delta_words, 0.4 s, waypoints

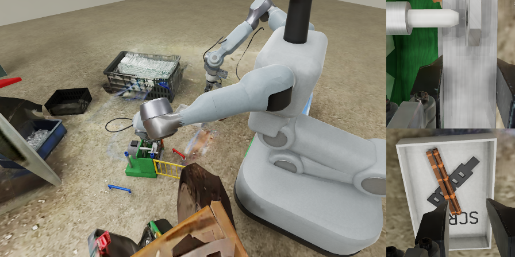R 85 852 1135, -15 99 6, -38 0 -92, 28. L -219 924 775, 3 94 34, 100 0 -9, 29. Camera 1090, 0 71 70, 100 0 0

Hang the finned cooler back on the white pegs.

R right 0 tipaway 0 close 1 L left 8 tipaway 0 close 29
